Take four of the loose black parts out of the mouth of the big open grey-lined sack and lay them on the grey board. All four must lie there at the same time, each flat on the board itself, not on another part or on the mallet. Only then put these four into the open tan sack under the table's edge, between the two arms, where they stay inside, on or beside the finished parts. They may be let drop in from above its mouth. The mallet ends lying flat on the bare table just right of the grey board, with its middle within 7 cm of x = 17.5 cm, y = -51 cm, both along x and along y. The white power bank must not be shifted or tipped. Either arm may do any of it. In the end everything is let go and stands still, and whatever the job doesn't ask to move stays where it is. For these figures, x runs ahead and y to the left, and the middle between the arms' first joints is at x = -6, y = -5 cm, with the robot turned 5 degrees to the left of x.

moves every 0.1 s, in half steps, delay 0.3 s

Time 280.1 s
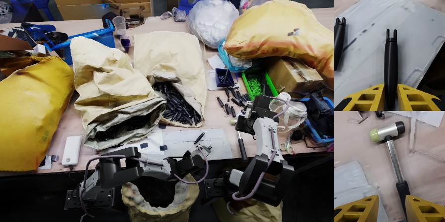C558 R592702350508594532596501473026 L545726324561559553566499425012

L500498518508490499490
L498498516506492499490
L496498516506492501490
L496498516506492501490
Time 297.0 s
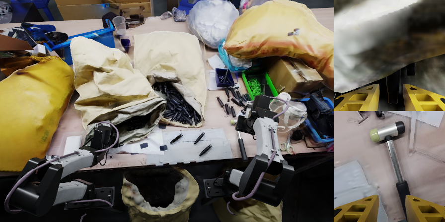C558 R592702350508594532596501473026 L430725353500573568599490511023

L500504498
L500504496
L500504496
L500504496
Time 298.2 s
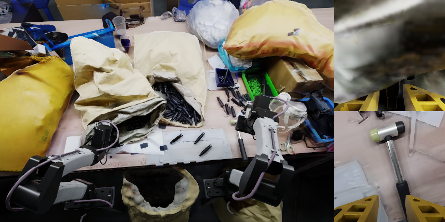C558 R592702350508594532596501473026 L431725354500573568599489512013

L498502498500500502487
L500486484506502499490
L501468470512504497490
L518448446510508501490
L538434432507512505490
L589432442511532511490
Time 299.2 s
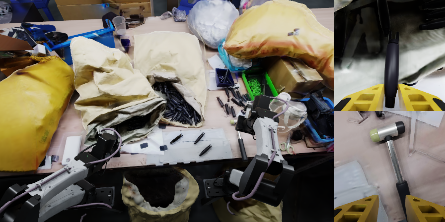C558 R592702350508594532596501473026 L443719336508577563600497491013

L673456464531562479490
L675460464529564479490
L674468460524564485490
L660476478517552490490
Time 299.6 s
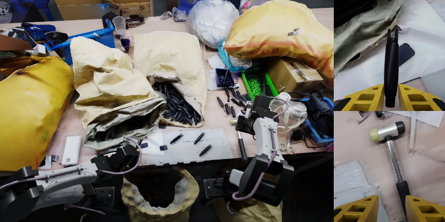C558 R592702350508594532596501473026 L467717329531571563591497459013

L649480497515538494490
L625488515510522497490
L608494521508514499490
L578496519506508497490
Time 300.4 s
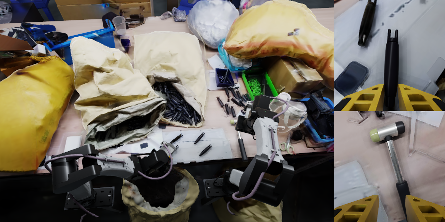C558 R591702350508594532596501473026 L504726325550570551571500429013

L520494504504504498490
L514494502
L512494503
L512494501
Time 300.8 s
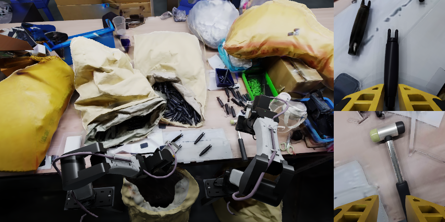C558 R591702350508594532596501473026 L508727327551569552571500430013

L512494503
L510494501
L508494501
L506496501
L506496501
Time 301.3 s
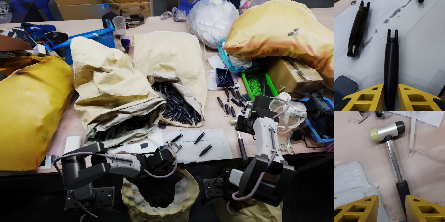C558 R591702350508594532596501473026 L509727327551569552570501429013

L506496499
L504496498
L504496498
L504496498
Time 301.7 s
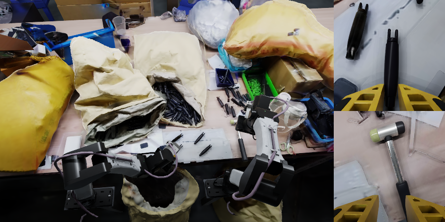C558 R591702350508594532596501473026 L509727327551568552570502429013

L504496498
L504496498
L502496498
L502496500
hold
L500496502
L500496502
hold
R500500500500500500510 L500496502500500498520
R500502500500500500510 L500496502500500498520
R500500500500500500505 L500496502500498498516
L500496502
L500496504
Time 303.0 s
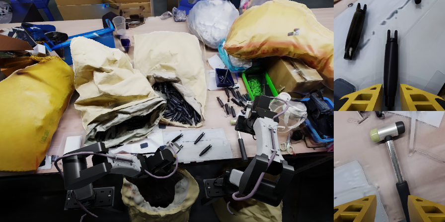C558 R591702350508594532596501473035 L510727327552569551569501428031

L500496502
R476506497502506502500 L498478502503498494500
R452512494501510506500 L496460500505500491500
R415522486501522512500 L492438517501500494500
R395530482502534514500 L488424535494502501500
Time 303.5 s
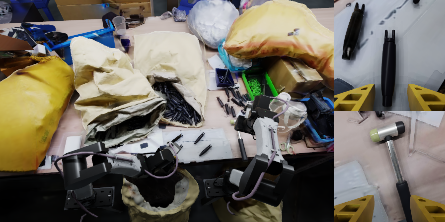C558 R591702350507594533597501474035 L510727327552568551569501428032

R382536480502544518500 L496436572480504518500
R383536480502552518500 L514438608471504525500
R385536481502556520500 L531462594478506518500
R385536481502560520500 L537506563484510512500
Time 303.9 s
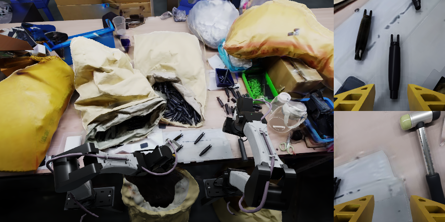C558 R575705348503594533596506473035 L507721329549573548570501428032

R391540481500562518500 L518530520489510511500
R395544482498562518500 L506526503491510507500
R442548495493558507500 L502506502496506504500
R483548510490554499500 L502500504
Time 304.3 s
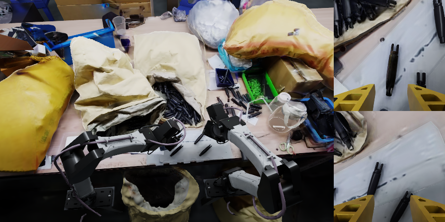C558 R548710345497594534589518458035 L511716344540582540570501429032

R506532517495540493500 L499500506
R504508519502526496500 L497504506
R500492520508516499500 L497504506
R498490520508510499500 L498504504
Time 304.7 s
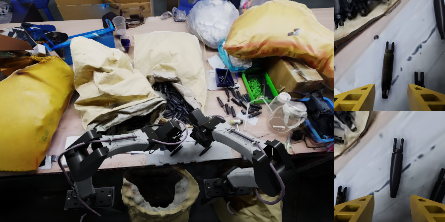C558 R541719343503596526577514438035 L512716343541583538569500427032

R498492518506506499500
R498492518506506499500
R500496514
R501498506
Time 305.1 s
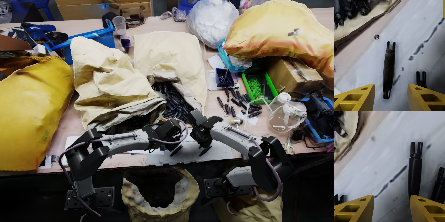C558 R541718344505596528574515434035 L512717344540584538568500427032

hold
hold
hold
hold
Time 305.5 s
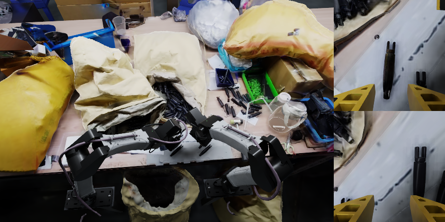C558 R541718345506595530573517433035 L512717344540584537568500427032

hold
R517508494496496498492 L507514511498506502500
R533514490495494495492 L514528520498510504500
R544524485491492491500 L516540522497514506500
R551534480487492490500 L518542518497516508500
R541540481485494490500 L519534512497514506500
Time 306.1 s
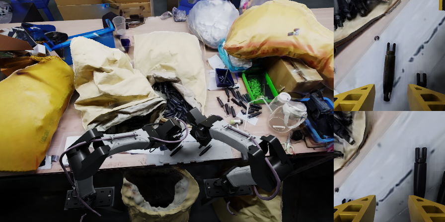C558 R541718346506595530573516434028 L513719346540584536567500426032

R530544483481496490500 L517530510498510504500
R522548484479498490500 L510518503498506502500
R520546486477500489500 L504510498
R513528491487500494500
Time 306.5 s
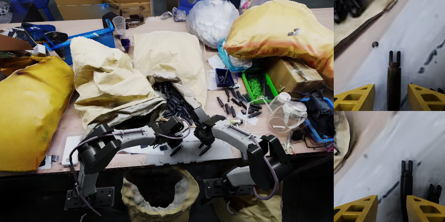C558 R547721345510596525574509434028 L515726349538587532563501422032

R506512497492498499500
R504500500
R504500500
R504502498
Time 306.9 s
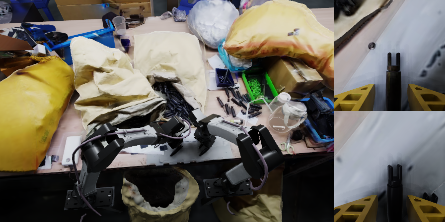C558 R549727343515597516574500433028 L515727349538587531562501422032

R504502498
hold
hold
hold
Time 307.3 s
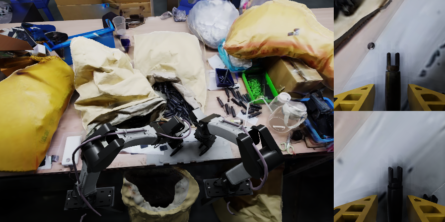C558 R549727344515597516575500433028 L515727349538587531562501421032

hold
hold
R500502498500502500473 L502498500500500500467
R500500498500502500473 L502498500500500500467
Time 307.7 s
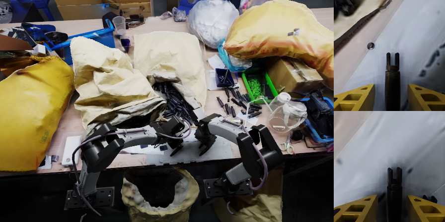C558 R549727344514598516575500434028 L515727349538587531562501421032

R500500498500502500487 L502498500500500500486
R500500500500500500487 L502498500500500500486
R500500498500500500487 L502498500500500500486
R500480500511500505490 L502474500505500495490
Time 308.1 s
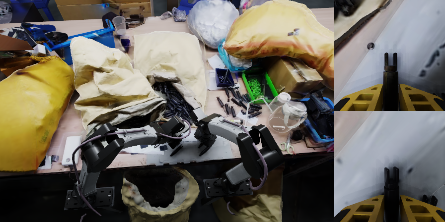C558 R549727344514598516575500434014 L515727349538587531562501421014

R500458500521500510490 L502450502507500491490
R474438483530490520490 L473432475504492484490
R446434463531480526490 L444416447498484480490
R409456431519464526490 L408428411489474477490
R387478412507456525490 L392452391478466477490
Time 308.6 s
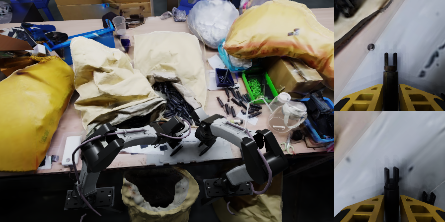C558 R548721345509596525575510435014 L515725348540586532562501421015

R381502396499454522490 L384486372472462481490
R386510390497458522490 L391502360468460480490
R394518387498464520490 L404522354466458480490
R405526386498468518490 L414534357466456480490
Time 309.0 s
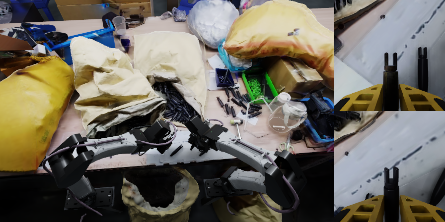C558 R530714333487593535587527459014 L498714334545583533572489431015

R415536385498472516490 L421546362468454482490
R425546387499476512490 L426550373470452484490
R434548394501480508490 L440542406477454487490
R439546402503482506490 L449536436481458490490
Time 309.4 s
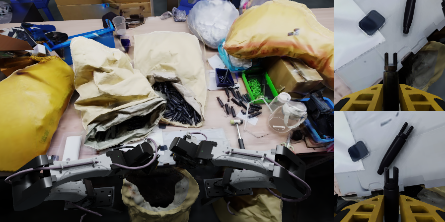C558 R510716314466589529590540483014 L485717309549583526578471445015

R456538426504488504490 L463524474491466495490
R470530448504492502490 L472518495496474498490
R487516476 L477514505500482500490
R495508493 L477514505502488502490
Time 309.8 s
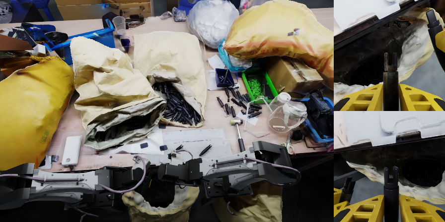C558 R497723296456587521589546498014 L479721294551583523583460461015

R498500502506502501490 L479514504504492502490
L479514504504494504490
L483512504504496502490
L492506503
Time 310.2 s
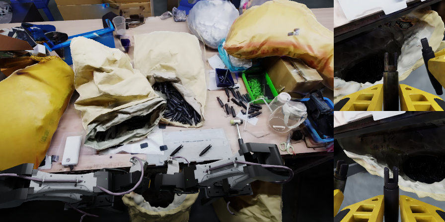C558 R495724293455587521589546499014 L478722295550583526585459466015

L496504502
hold
hold
hold
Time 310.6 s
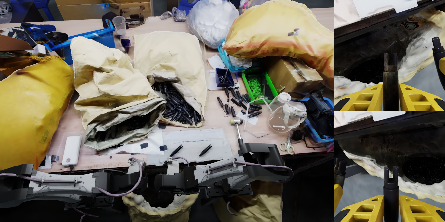C558 R495725293455587522589546500014 L476723295549583528586461467015

hold
hold
R500500500498500500520 L500500498498500500518
R500500498498500500520 L500500498498500502518
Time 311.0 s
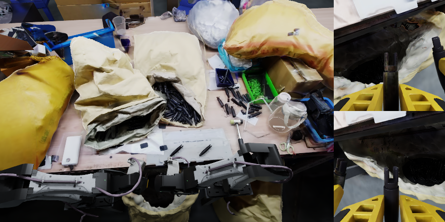C558 R495725293455586523589546500014 L476723295549583528586461467015

R500500498500500500516 L500500498498500502515
hold
hold
hold
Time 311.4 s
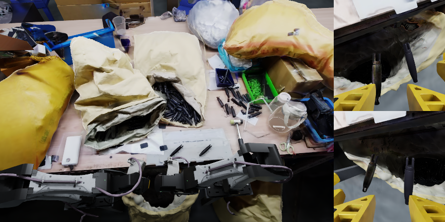C558 R495725293455586523589546500033 L476723295549583528586460467032

R518492520498508498500 L512488521505508505500
R538486539498516496500 L525476543511514507500
R572470571497528494500 L555452581521528512500
R593456597496538496500 L578434606530540516500
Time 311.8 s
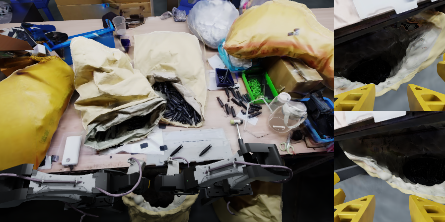C558 R495725293455586523589546500033 L476723295548583528586461467032

R616458608497544494500 L604438613536552520500
R625466605497544492500 L614452608540558523500
R634480590497546490500 L622476595540558523500
R638488578499546492500 L623488587540554521500
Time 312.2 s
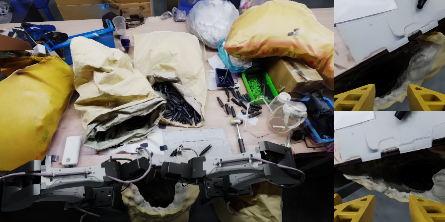C558 R508717309465588532588543479033 L486716311544584533585473455032

R640502559501546494500 L601504570530540518500
R640512544503546494500 L573512561520526514500
R609528529492536485500 L539506545515514508500
R580542519480528478500 L518496532512506503500
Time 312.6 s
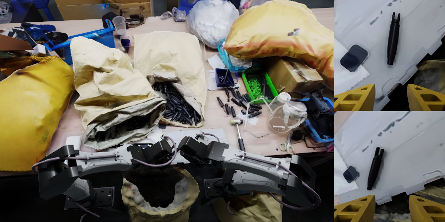C558 R530712325480588542577541451033 L506716323543584534572492431032

R544538505480512480500 L511488523508502499500
R523522497487502488500 L511484523508500497500
R506502497 L510486521506500497500
R506500497 L510488521506500497500
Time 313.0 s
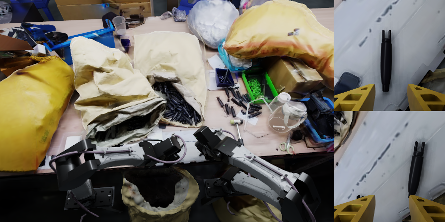C558 R545717331497592539568531434033 L509719325541585534567497426032

R504500496 L508490519
R504500496 L505494513
R502500496 L502498504
hold
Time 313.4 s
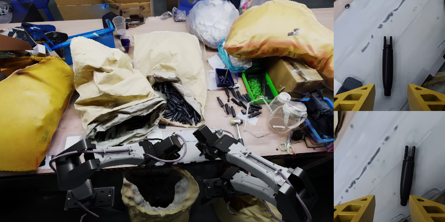C558 R545717331498592539569529434033 L511717328542583536567498426032

hold
hold
hold
R508514503489506493500 L507516509498500502500
